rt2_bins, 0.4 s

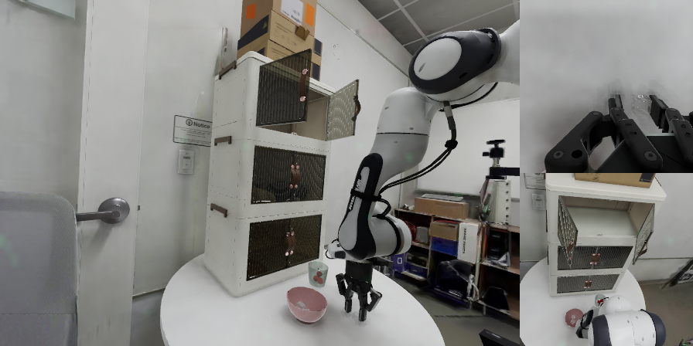R 477 -57 21, 0 0 -100, -100 0 0, 38. Camera 148 564 442, 82 -57 -2, -57 -82 7

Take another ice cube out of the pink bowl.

0 128 129 128 128 128 128 147
